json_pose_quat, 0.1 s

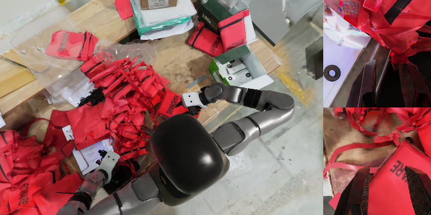R 174 -101 114, 20 76 -62, 97 -26 0, 34. L 137 216 27, 20 -36 -91, -87 -49 0, 20. Camera 24 53 876, 25 -13 -96, -52 -86 -2
{"right": {"position": [0.174, -0.101, 0.114], "rotation": [0.265, -0.715, -0.549, -0.342], "gripper": 0.034}, "left": {"position": [0.137, 0.216, 0.027], "rotation": [0.109, 0.843, -0.493, 0.184], "gripper": 0.020}}

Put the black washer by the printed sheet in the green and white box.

{"right": {"rotation": [0.265, -0.714, -0.549, -0.343]}, "left": {"position": [0.142, 0.210, 0.029], "rotation": [0.109, 0.843, -0.491, 0.191]}}
